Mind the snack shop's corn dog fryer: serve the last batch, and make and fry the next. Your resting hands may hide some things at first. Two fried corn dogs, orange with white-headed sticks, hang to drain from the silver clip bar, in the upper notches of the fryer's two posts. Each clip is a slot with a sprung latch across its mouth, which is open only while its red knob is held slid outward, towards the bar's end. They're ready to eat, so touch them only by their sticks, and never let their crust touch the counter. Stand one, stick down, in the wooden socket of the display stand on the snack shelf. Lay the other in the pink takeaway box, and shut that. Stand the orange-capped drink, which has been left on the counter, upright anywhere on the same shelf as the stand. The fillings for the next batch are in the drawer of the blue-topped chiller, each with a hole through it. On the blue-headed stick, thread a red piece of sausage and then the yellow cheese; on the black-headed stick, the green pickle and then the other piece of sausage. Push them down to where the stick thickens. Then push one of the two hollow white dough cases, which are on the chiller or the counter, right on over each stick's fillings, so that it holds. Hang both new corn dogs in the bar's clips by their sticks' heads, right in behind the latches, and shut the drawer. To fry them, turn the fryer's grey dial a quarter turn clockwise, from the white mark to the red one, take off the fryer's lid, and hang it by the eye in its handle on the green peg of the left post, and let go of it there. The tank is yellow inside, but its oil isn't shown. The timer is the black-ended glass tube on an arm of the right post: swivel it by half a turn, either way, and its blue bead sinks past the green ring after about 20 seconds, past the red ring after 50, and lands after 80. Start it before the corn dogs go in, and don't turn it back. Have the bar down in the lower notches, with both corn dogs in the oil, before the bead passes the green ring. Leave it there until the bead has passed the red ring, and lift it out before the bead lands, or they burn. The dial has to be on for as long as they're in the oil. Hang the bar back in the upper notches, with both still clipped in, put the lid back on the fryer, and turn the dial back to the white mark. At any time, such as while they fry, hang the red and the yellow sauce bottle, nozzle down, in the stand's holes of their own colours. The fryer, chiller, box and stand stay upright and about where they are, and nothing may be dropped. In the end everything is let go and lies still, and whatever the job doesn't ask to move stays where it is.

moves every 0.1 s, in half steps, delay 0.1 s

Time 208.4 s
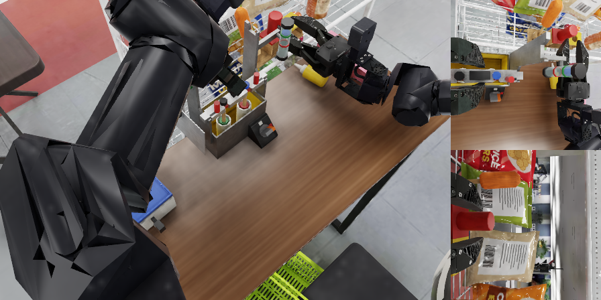C561 R535662430433502574574499567042e645621349 L506645368536588532567499426025e482573265

R566540419456488453500
R569538412452484447500e608398544
R566538407451482449500e570406537
R564530425457486454500
R556522442462488460500
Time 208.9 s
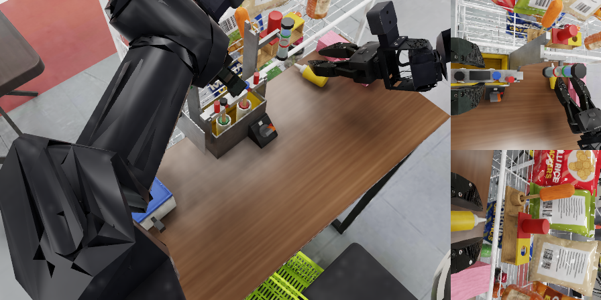C561 R554674411439557555566499575043e670601358 L506645368536588532567499426025e482573265

R538514461474490472500
R529508479485494480500
R514504488492498491500
R504498498
hold
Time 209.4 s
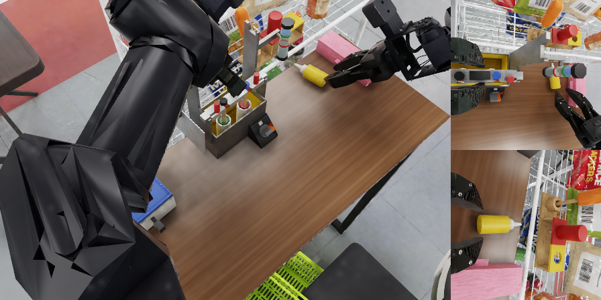C561 R561678403449576540562500578043e671593363 L506645368536588532567499426025e482573265

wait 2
R492516507501498498507
R482530514501498498507
R479536514498500499505
R482534514
R485528513
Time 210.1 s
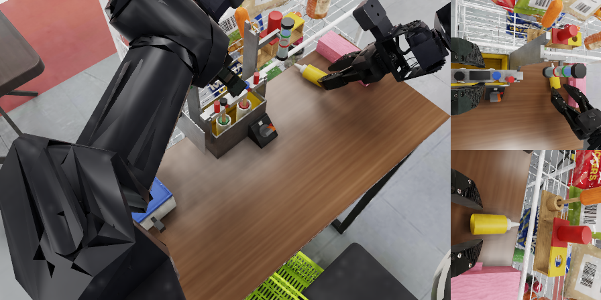C561 R558682405449577540562500579048e667597363 L506645368536588532567499426025e482573265

R487526510
R492516507
R497508500
hold
R500504497
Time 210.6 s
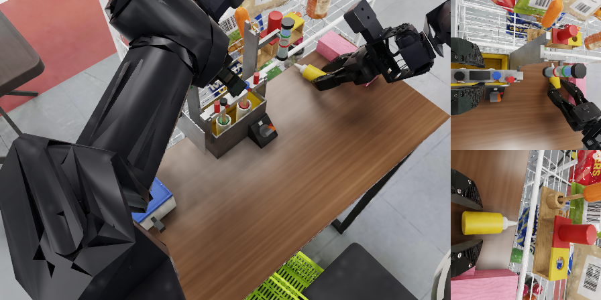C561 R556686407450577540562500579048e664600363 L506645368536588532567499426025e482573265

R500504497
hold
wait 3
R500500500500500500460
R500500500500500500460
R500500500500500500460
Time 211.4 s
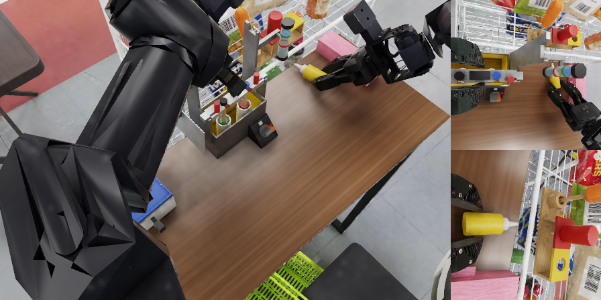C561 R556686407450577540562500579037e663600363 L506645368536588532567499426025e482573265

R500500500500500500467
R500500500500500500467
R500500500500500500467
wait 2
R500472500
R499446502499502502490
R487432523490518513490
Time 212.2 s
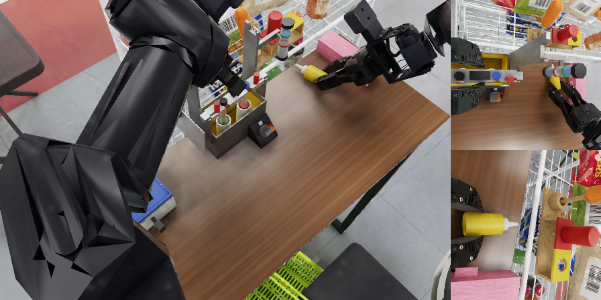C561 R556684406450578539562500579034e664600363 L506645368536588532567499426025e482573265

R478436538480534522490
R472446555471548531490
R470454561464556536490
R473460563462558536490
R475460561460558535490
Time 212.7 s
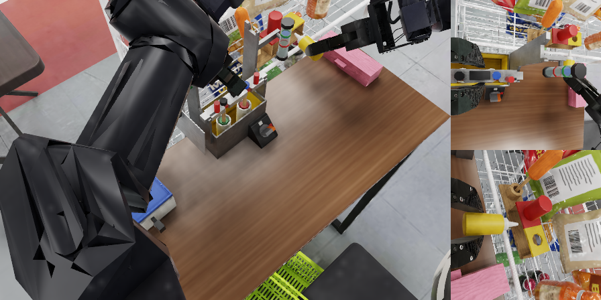C561 R550670416447575539582533547034e662601363 L506645368536588532567499426025e482573265

R476462560460558535490
R478464557460558538490e464550474
R482470552459558536490e459554471
R485474549456558537490
R486474547458556538490
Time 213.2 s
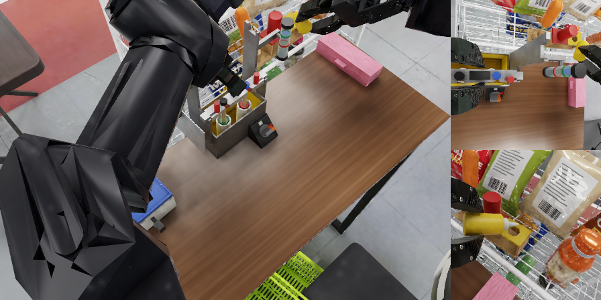C561 R544662430444573540574565486034e654612358 L506645368536588532567499426025e482573265

R487474546458556538490
R489480540456556537490
R489480537456554537490
R490480533455554538490
R494482531455554538490
